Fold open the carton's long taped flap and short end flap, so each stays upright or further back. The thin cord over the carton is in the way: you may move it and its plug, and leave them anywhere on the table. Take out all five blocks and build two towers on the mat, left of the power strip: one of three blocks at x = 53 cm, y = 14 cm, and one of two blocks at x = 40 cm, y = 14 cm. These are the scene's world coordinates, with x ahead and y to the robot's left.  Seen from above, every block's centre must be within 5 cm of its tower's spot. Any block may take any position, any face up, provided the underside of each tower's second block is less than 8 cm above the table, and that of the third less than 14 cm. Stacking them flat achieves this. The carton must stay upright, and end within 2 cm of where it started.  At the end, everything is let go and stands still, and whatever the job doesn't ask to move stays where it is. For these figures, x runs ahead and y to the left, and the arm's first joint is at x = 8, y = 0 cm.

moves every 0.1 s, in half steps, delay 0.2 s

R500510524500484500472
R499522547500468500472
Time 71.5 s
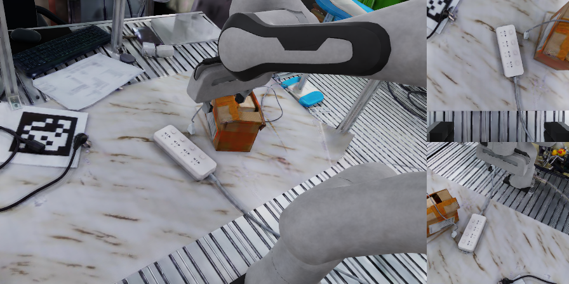C544 R536621403501600499581500559078e603533311

R499532569500454500486
R500544586499448498508
R499550593497446495500
R496554597497446495500
R493554596497444493500
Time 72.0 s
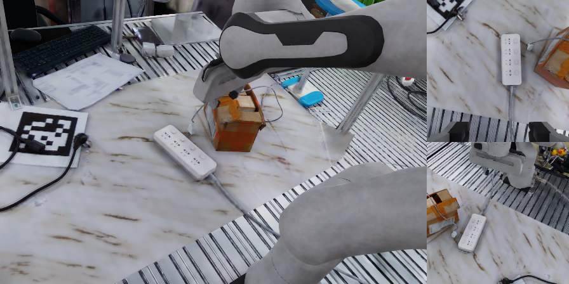C544 R537624411498600501564500577051e600531317

R493552596497444495500
R493552596497444495500
R495550595499444494500
R495550595499444494500
R494550593499444494500
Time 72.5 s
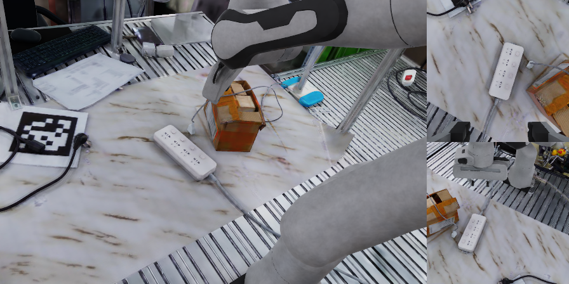C544 R536631426498600500535501594050e591527333

R494550593500444496500
R494550593500444496500
R494552593499444498500
R492552592497444499500
R492556592497446499500
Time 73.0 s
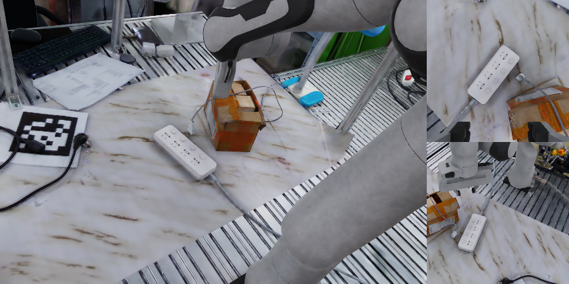C544 R537637441500600501500499600050e582527347

R491558595497446499500
R493572589499452498500
R495584584499458498500
R498578567499470498500
R502586552497480499500
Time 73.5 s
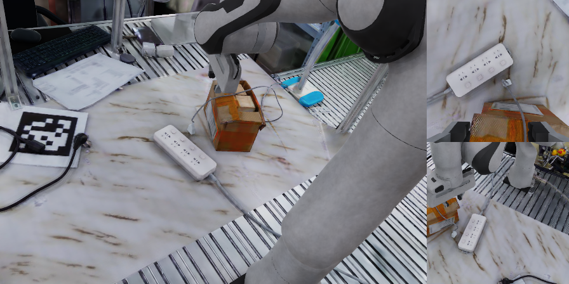C544 R536646455499600501468499595050e572531360

R502588543497488499500
R499570531498494501500
R498570525
R497564521
R498560519
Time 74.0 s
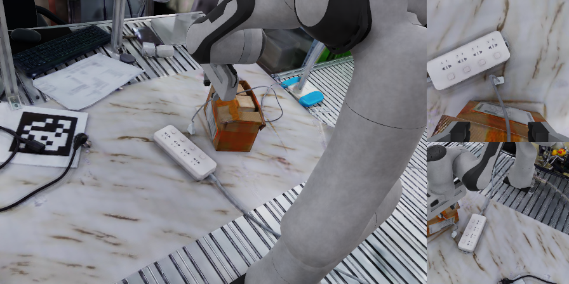C544 R536657460501600500461500592050e564536370

R499548518
R500544515
R500540513
R499538512
R499534512
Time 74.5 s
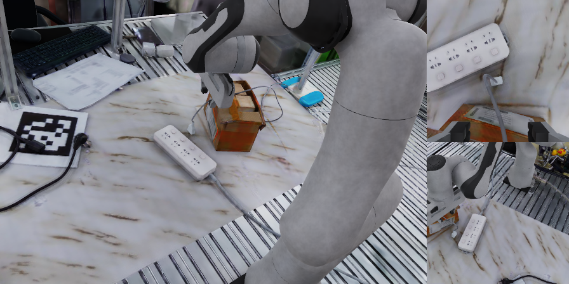C544 R536665462501600500460501592050e561540375

R499534512
R499534512
R498534510
R498534510
R498530510
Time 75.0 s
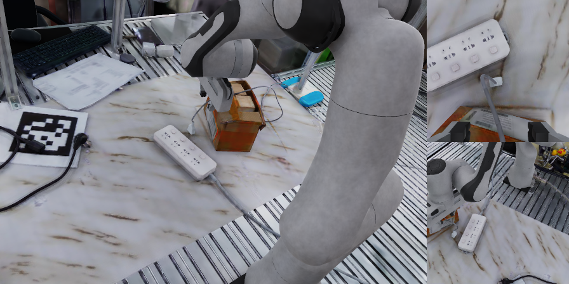C544 R536669462501600500460501592050e560541377

R498524510
R501518511
R501516511
R500514509
R500514509
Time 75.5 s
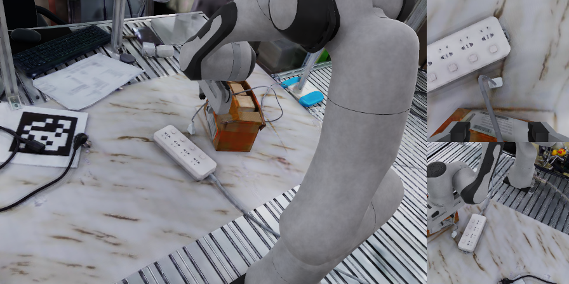C544 R536671462501600500460501592050e559543378

R501512506
R499508503
hold
hold
R499494498
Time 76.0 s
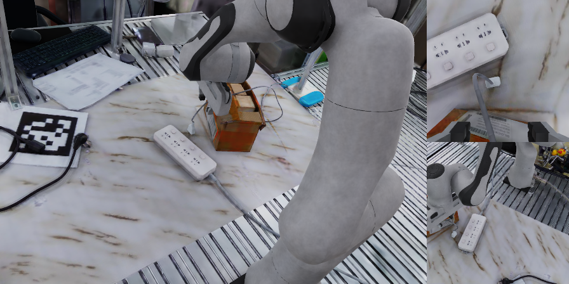C544 R536673463500600499460501592050e558544380

R499494498
R501494497
R501496497
R501496497
R501496497
R501496497
R501496497
R504486494
R505474491
R505474491
R507478490
R508484488
R509490485
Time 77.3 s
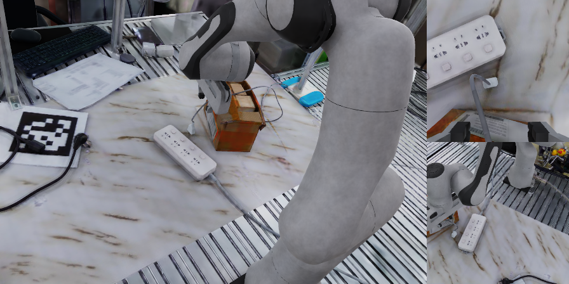C544 R535671464499600501460499592050e559543380

R510492484
R510494484
R509492485
R508492488
R503494492
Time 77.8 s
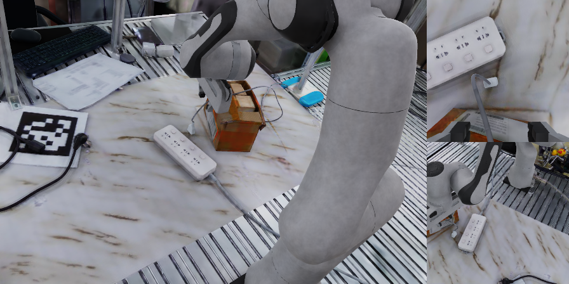C544 R536671464499600500460500592050e559543379

R502496495
hold
hold
R499504503
R499504503
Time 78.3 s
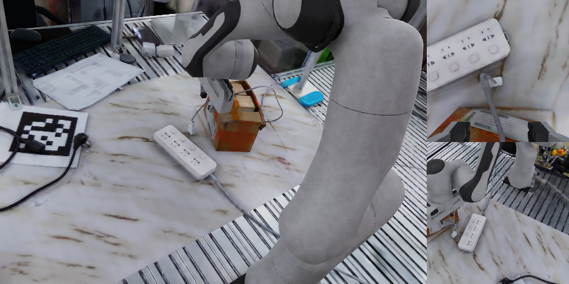C544 R537669462499600499460500592050e560542378

R499504503
R499504503
R500504504
R499504503
R499504503
R499504503502500499495
R499504503502500499495
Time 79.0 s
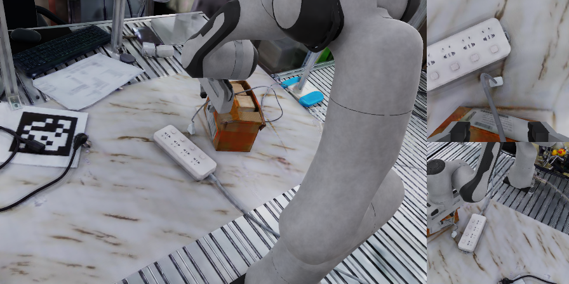C544 R537669462500600499460500592050e560542377

R499504503502500499494
R500504504500500500494
R500504504500500500494
R500504504500500500494
R500504504500500500494
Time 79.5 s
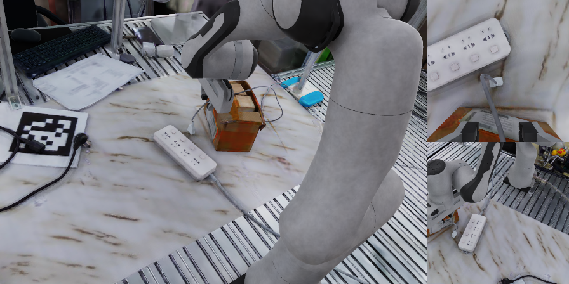C544 R537669462500600500460500592032e560542377

R500504504500500500494
R500504504500500500494
R500502504500500500494
R498500505503500501494
R498500505503500501495
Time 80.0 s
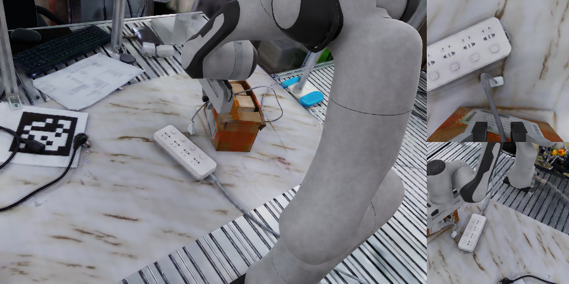C544 R537670462500600499460501592009e560542378

R498500505501500502494
R499500503500500500496
R498500501500500500495
hold
hold
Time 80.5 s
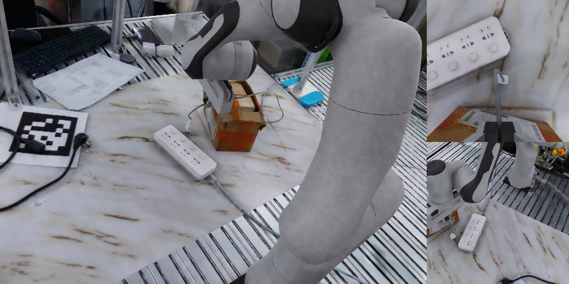C544 R537670462500600500460500592003e560542378

hold
R498500501500500500507
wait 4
R496458502500502500500
R495416503500506500500
R495376503498510501500
R496344495498510501500
R497326488498510501500
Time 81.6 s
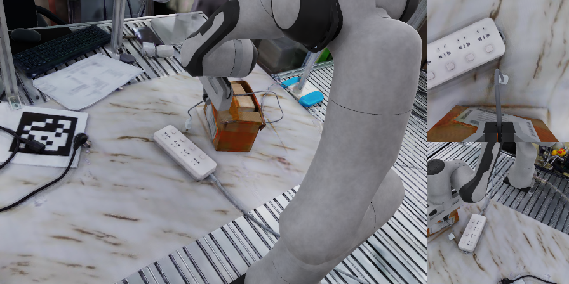C544 R536665465501600501462499592003e561540376

R499324483498510501500
R516344501496518502500
R531366523496524502500
R547412549498528501500
R556452564497530499500
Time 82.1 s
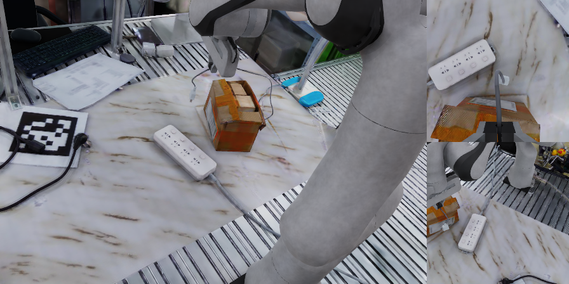C544 R534640467500600501469499595003e567534367

R560482572497530497500
R558500577495532498500
R552508584494532501500
R549508587494532501500
R546504589495532503500
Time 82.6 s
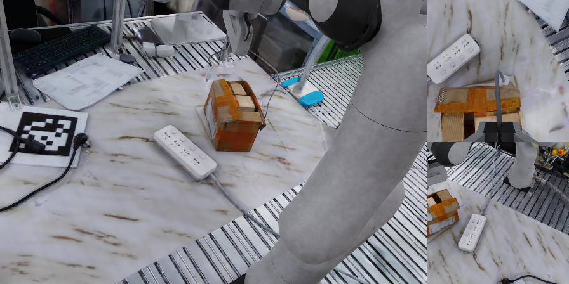C544 R546631481501600503489498599003e568536371

R546500589495532504500
R546498589495532504500
R546496589495532504500
R546496589496532506500
R546496589496532506500
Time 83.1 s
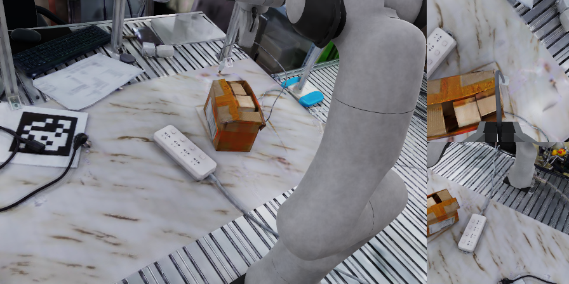C544 R555632497503600502508498600003e566543382

R547500588496532506500
R548504590496532506500
R545508587496530506500
R545522583496528506500
R543534579496526506500
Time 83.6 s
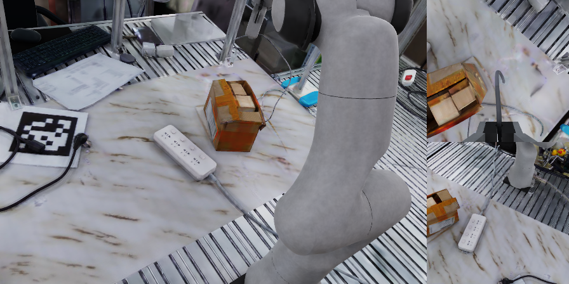C544 R565633512502600502528498596003e566554394

R540538572496524506500
R535552561498520505500
R529562553498518505500
R521558541499514507500
R518564534499512507500
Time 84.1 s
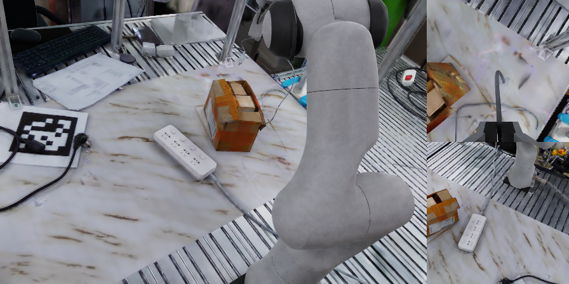C544 R573643524503600501541498591003e568567405

R518568529500510509500
R514558526500508509500
R516558526502508510500
R514552525504508509500
R511546524504508509500
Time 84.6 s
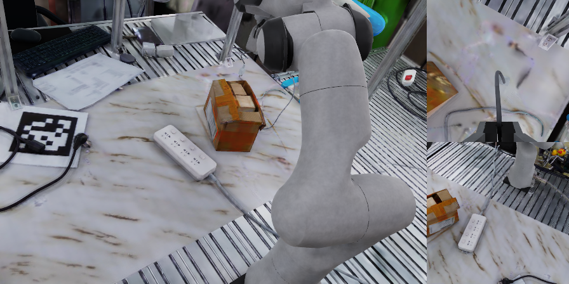C544 R577658527504600498545500589003e570578411

R507536521504506509500
R504526518504506509500
R501518517504504509500
R500512515504504509500
R500506513504504509500
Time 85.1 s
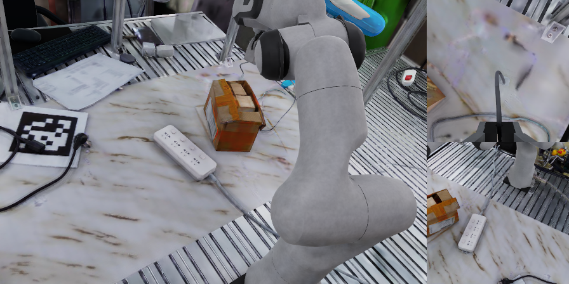C544 R579667528504600498547500588003e571584413

R500504513504504509500
R499504512504504509500
R501506511504504509500
R501508511504504509500
R501504511503504507500
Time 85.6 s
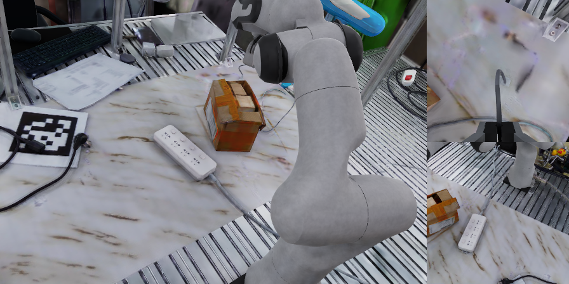C544 R579670529504600499547500588003e572586414

R500500509502504508500
R500494509502502508500
R501492511502502510500
R500492509502502510500
R502492508502502508500
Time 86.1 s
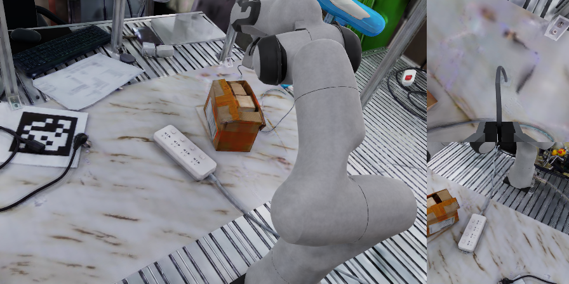C544 R579672529504600499548499588003e572587414

R501492506502502508500
R502494504
R498496501
hold
hold
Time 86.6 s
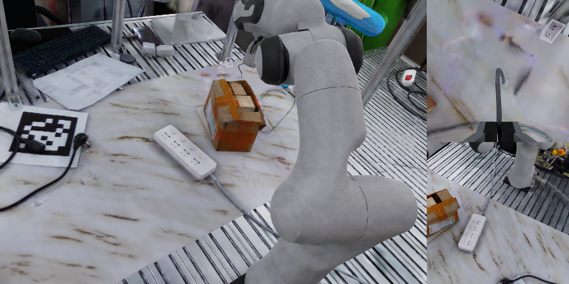C544 R579671530500600500550500587003e573588414

hold
hold
hold
R501500497499500498540
R502500499499500498540
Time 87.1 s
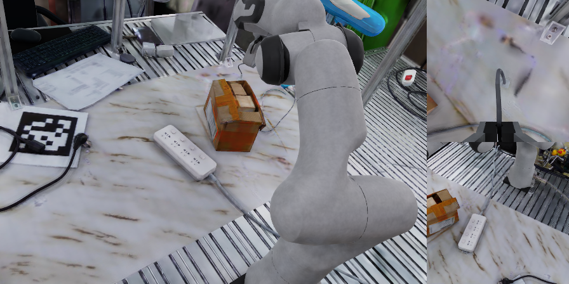C544 R579671530499600500549501587003e573588415

R502498499499500498535
R502498499501500497513
hold
hold
hold
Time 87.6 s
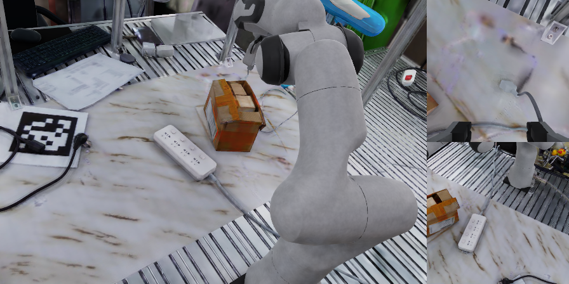C544 R579671530499600499549501587048e573588415

hold
hold
hold
hold
hold
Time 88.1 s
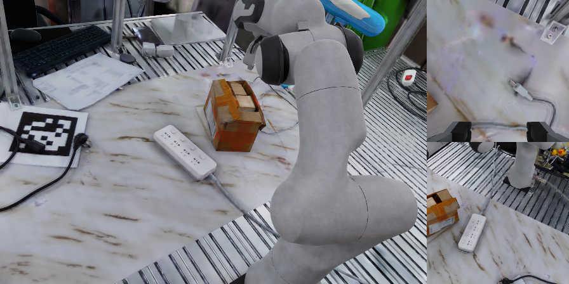C544 R579671530500600500549500587048e573588414

hold
hold
R499474494500500500530
R499446489500500500530
R498412481498496501517
R496384473498492501500
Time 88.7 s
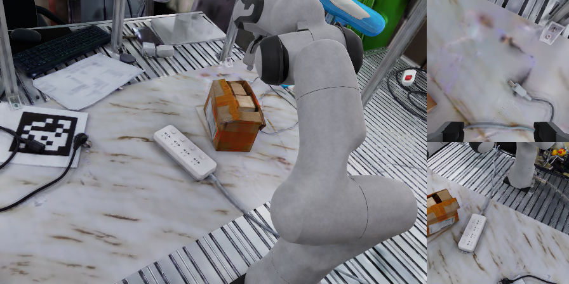C544 R579670531500600501549499587079e573585414

R493362451496480500500
R492352431494468501500
R490382406493462499500
R487416385491460500500
R485450372491462500500
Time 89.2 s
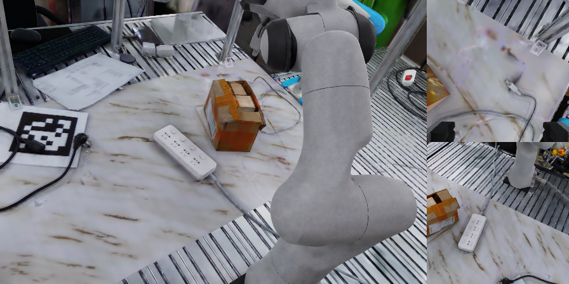C544 R578651529500600503540497592076e572575410

R484480369494464501500
R482496370496466500500
R482502370497468499500
R484500399498476501500
R481496401498476501500
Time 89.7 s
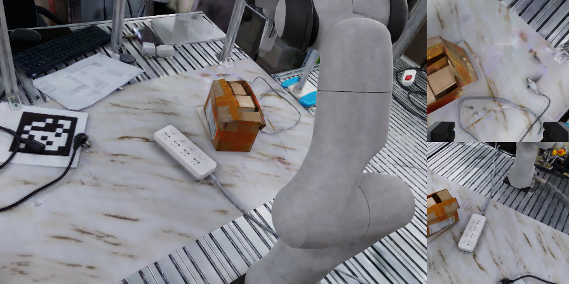C544 R576644510500600500518500598076e571555397

R483494400500472500500
R482496394500470500500
R484492413500476500500
R481492407500476500500
R482490405502472499500
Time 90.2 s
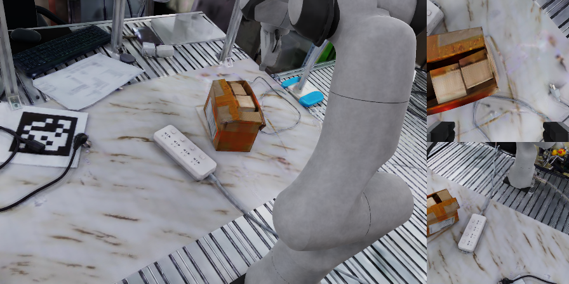C544 R574646496500600499506501600076e571546388

R481492401502470499500
R483490415502476499500
R484488422503478501500
R487486433503480501500
R488488441502480499500
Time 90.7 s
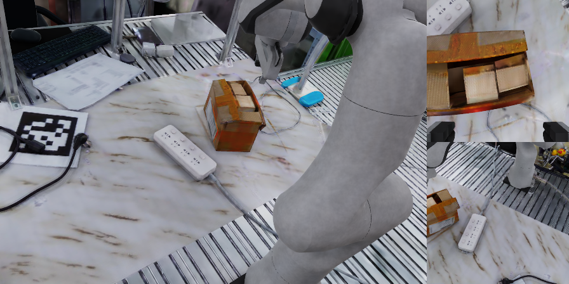C544 R572648481500600499492501600076e573539378

R491488447502484499500
R491488456502486499500
R490486463502486499500
R491486467502488499500
R491486471504488498500
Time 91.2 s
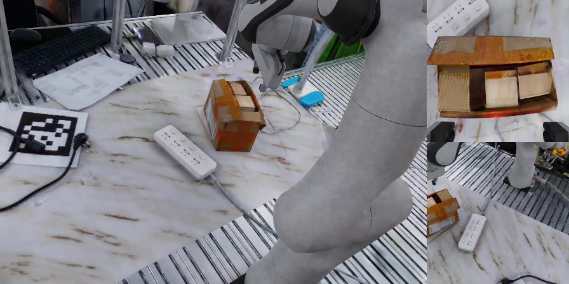C544 R571648474499600499485501599076e575536373

R491486471504488498500
R491486471504488498500
R492484477502490499500
R492484484502492499500
R495482489502494499500
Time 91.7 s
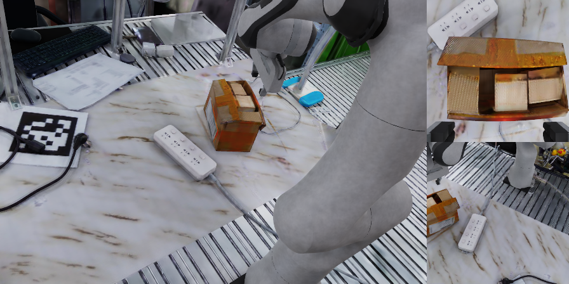C544 R570649469499600499481501598076e576534370

R495482494502494499500
R495484494502494499500
R495484494502494499500
R497486493
R499488494
R502494495
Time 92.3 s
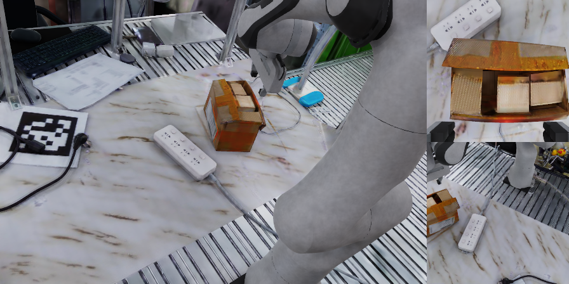C544 R569648468500600500478500598076e576533369

R505498497
R504502500
R503504503
R502504504
R499504503
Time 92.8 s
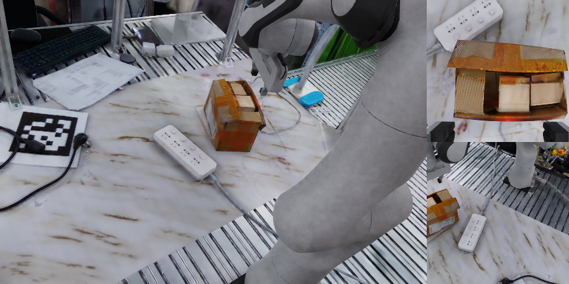C544 R570646467499600500478500598076e577533367

R499504503
R499504503
R499504503
R499504503
R499504503
R497516488497500512500
R494530472493500528500
R490542459490502540500
R492548453489502547500
R491548451490502549500
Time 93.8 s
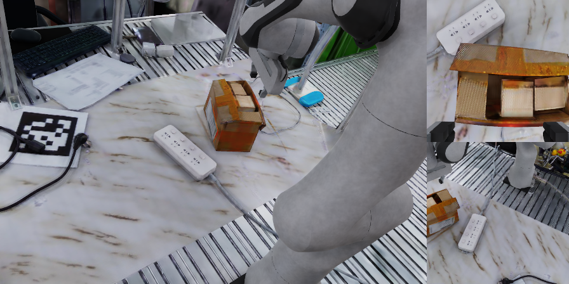C544 R569648465493600498477500597076e577533367

R489548452490502549500
R485550454490504549500
R482554456490504549500
R479554468493504536500
R478556481497502526500
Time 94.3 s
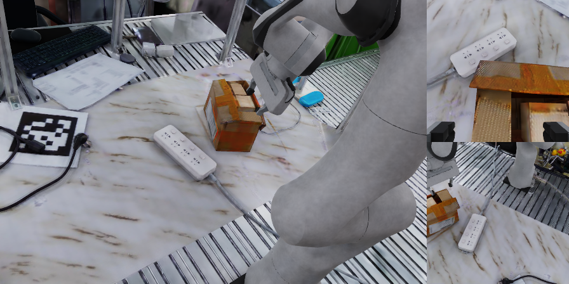C544 R567658454461592490477501597076e579534370

R477552493498502514500
R473550499500502509500
R470540503501504506500
R468532506502504504500
R468520508503506503500
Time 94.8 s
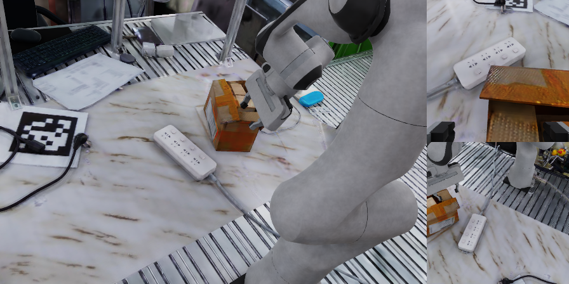C544 R564666450453587487476502597076e579536374

R467512509503506503500
R471500509503506503500
R475492507504506500500
R475484507504506500500
R472474506503506501500
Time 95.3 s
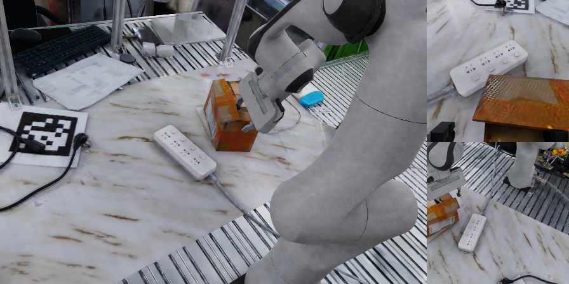C544 R560668449452587486475502597076e578537376

R464466503503508501500
R459458501503508501500
R453458498503508501500
R450460492503508501500
R448470487503508501500
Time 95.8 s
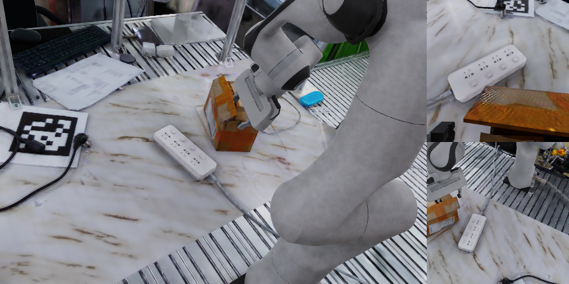C544 R555665450452587487475501597076e577536374

R449478484502508499500
R449490484502508499500
R450498483503508501500
R462498489503510501500
R469504490501510502500
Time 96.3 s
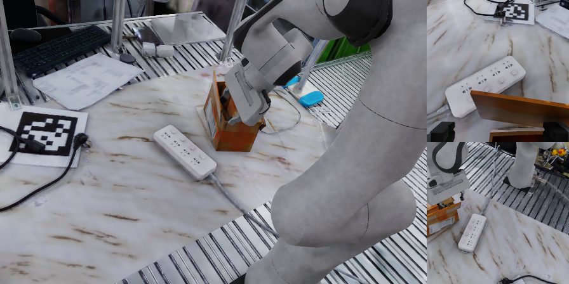C544 R547663448452587486474501597076e576535372

R472508493501510502500
R473510495501510502500
R477510497503510501500
R479514498502508499500
R483518501502508499500
